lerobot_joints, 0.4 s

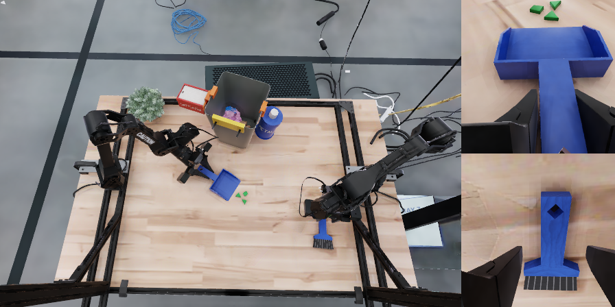R joints 33 68 31 -42 -12 127, -134 -311 44, -27 3 -96, -8 -100 -1, 51. L joints 28 104 29 26 47 40, 38 109 18, -44 -72 -54, -85 52 0, 24. Camera -312 22 1031, 40 0 -92, 2 -100 0
{"right_j1.pos": 33.0, "right_j2.pos": 68.4, "right_j3.pos": 31.0, "right_j4.pos": -42.5, "right_j5.pos": -12.2, "right_j6.pos": 127.2, "right_grip.pos": 63, "left_j1.pos": 28.1, "left_j2.pos": 103.9, "left_j3.pos": 29.3, "left_j4.pos": 26.3, "left_j5.pos": 46.8, "left_j6.pos": 40.2, "left_grip.pos": 30}

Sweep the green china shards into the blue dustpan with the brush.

{"right_j1.pos": 34.6, "right_j2.pos": 72.3, "right_j3.pos": 28.2, "right_j4.pos": -35.8, "right_j5.pos": -12.0, "right_j6.pos": 128.9, "right_grip.pos": 63, "left_j1.pos": 28.1, "left_j2.pos": 103.9, "left_j3.pos": 29.3, "left_j4.pos": 26.3, "left_j5.pos": 46.8, "left_j6.pos": 40.2, "left_grip.pos": 0}
